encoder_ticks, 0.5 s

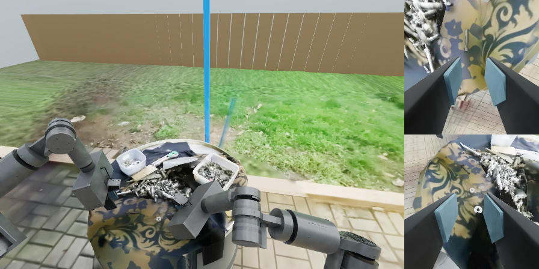R joints 150 -105 17 83 35 -69 -151, 430 80 105, 37 60 -71, 86 -51 1, 33. L joints -143 -74 139 -93 -56 107 21, 477 295 102, 4 -17 -99, -98 -21 0, 30. Torso joints 89. Base. Camera 67 0 612, 85 0 -53, 0 -100 0
3759,856,2244,2990,2449,1263,325,33,417,1208,3628,986,1407,3261,2289,30,89,0,0,2048

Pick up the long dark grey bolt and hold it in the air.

3759,856,2244,2990,2449,1263,325,33,410,1162,3670,1059,1445,3251,2306,28,89,1,0,2048
